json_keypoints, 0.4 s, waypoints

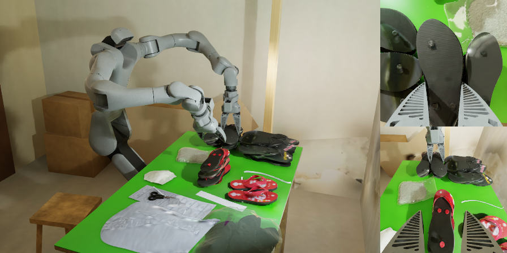R 515 -124 216, 6 67 -74, 100 -5 3, 95. L 492 300 95, 3 1 -100, -100 -5 -3, 78. Camera 965 -1667 859, -32 88 -34, 94 34 0
{"right": {"points": [508.7, -204.3, 304.5, 458.0, -121.1, 213.9, 573.0, -126.7, 217.5]}, "left": {"points": [488.5, 298.8, 214.8, 443.1, 297.2, 93.3, 541.4, 301.9, 96.4]}}

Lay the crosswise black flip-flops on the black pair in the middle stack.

{"right": {"points": [508.7, -204.3, 304.5, 457.1, -120.9, 213.9, 574.0, -126.8, 217.5]}, "left": {"points": [489.4, 297.7, 215.9, 436.6, 296.0, 94.1, 550.0, 300.5, 97.8]}}
